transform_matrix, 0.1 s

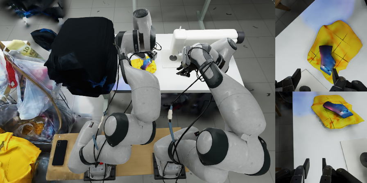R 439 -295 880, 21 47 -86, 97 -17 15, 30. L 519 -99 923, 13 -12 -98, 64 77 -1, 68. Camera -149 -38 1696, 48 1 -88, -2 -100 -2
right matrix: 0.075 0.974 0.214 0.439 0.868 -0.170 0.467 -0.295 0.491 0.150 -0.858 0.880; gripper: 0.030
left matrix: -0.755 0.642 0.134 0.519 0.631 0.767 -0.119 -0.099 -0.179 -0.006 -0.984 0.923; gripper: 0.068

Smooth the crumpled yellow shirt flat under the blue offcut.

right matrix: 0.075 0.974 0.214 0.439 0.868 -0.169 0.468 -0.295 0.492 0.150 -0.858 0.879
left matrix: -0.755 0.642 0.132 0.520 0.631 0.766 -0.123 -0.098 -0.180 -0.010 -0.984 0.918
